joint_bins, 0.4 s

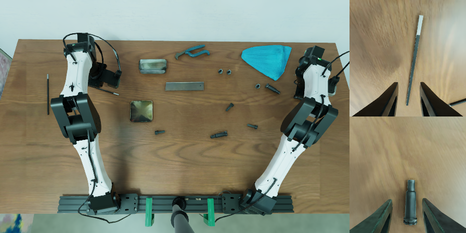R joints -25 146 129 -61 33 82, 445 -560 58, -8 -56 -83, -94 32 -12, 36. L joints 9 140 125 -70 -2 113, 487 341 67, 8 7 -99, -97 22 -6, 27. Camera 33 34 909, 34 -2 -94, 0 -100 2

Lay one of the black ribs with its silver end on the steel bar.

128 128 128 126 128 128 100 128 128 128 128 128 128 73
